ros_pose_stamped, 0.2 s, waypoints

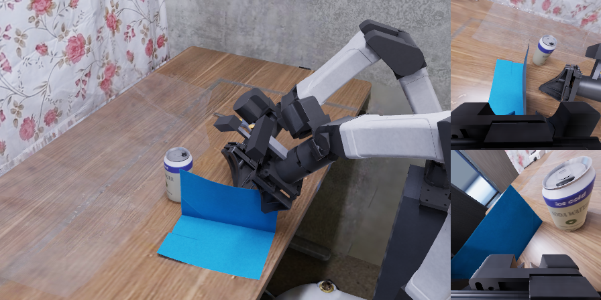R 409 25 37, 27 81 -52, 66 -55 -52, 12. L 323 88 106, 69 0 -72, 15 -98 15, 46. Camera 112 775 732, 33 -75 -57, -91 -41 0
right_pose: {position: {x: 0.4093, y: 0.0250, z: 0.0373}, orientation: {x: -0.832, y: -0.257, z: -0.285, w: 0.401}}
right_gripper: {position: 0.0119}
left_pose: {position: {x: 0.3227, y: 0.0877, z: 0.1062}, orientation: {x: 0.923, y: 0.098, z: 0.369, w: 0.041}}
left_gripper: {position: 0.0458}

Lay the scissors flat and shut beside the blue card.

right_pose: {position: {x: 0.4167, y: -0.0241, z: 0.0595}, orientation: {x: -0.862, y: -0.229, z: -0.289, w: 0.350}}
right_gripper: {position: 0.0152}
left_pose: {position: {x: 0.3037, y: 0.0894, z: 0.1317}, orientation: {x: 0.911, y: 0.109, z: 0.396, w: 0.041}}
left_gripper: {position: 0.0527}
